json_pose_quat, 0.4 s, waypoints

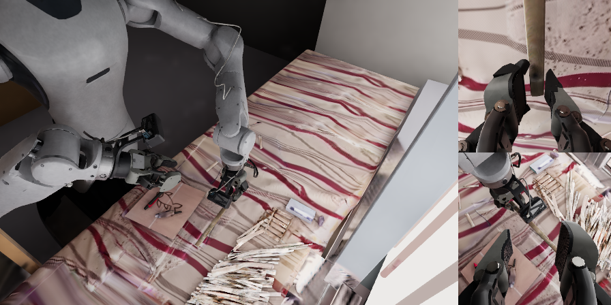R 404 -37 315, 49 71 -51, 81 -59 -3, 45. L 440 148 44, 6 -7 -100, -99 -10 -5, 15. Camera 773 -302 859, -42 53 -74, 78 62 0
{"right": {"position": [0.404, -0.037, 0.315], "rotation": [0.236, -0.776, -0.390, -0.436], "gripper": 0.045}, "left": {"position": [0.440, 0.148, 0.044], "rotation": [0.004, 0.740, -0.671, 0.044], "gripper": 0.015}}

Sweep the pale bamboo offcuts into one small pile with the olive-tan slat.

{"right": {"rotation": [0.232, -0.779, -0.390, -0.433], "gripper": 0.046}, "left": {"position": [0.425, 0.200, 0.044], "rotation": [-0.003, 0.694, -0.718, 0.050], "gripper": 0.000}}
